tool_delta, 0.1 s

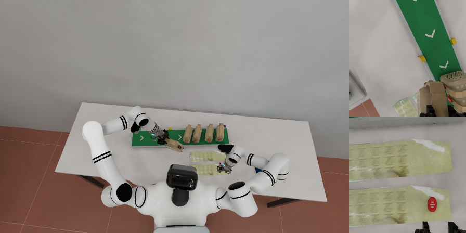R 288 1334 341, 1 100 1, 100 -1 -4, 35. L -71 1093 459, 29 96 6, 44 -18 88, 22. Camera 1398, -2 87 49, 100 2 0

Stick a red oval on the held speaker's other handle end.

R504499504501500500501 L500500500500500500479
